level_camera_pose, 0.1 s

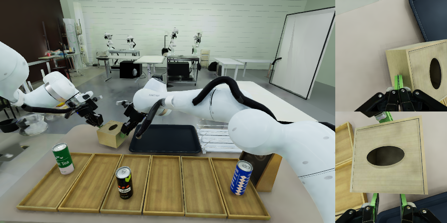R -217 479 682, -53 84 -6, 31 26 91, 37. L -352 473 728, 53 85 5, 79 -47 -40, 1. Camera 558, 1 44 90, 100 -2 0
R446620420447584494531526591037 L412618432553585505579453460001

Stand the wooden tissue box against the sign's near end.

R447617419446584496532526591037 L417616428554584504578452459000
